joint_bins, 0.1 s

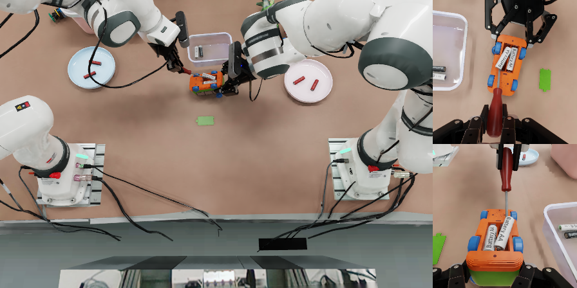R joints 77 22 -20 -134 128 147 -149, 284 -18 56, 4 74 -67, 100 -6 0, 61. L joints 34 24 -78 -142 13 153 27, 307 111 135, -11 -29 -95, -98 -12 15, 24. Camera -242 -14 1030, 28 0 -96, -2 -100 -1

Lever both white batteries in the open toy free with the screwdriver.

128 128 128 128 128 128 128 61 130 130 128 125 128 133 130 1
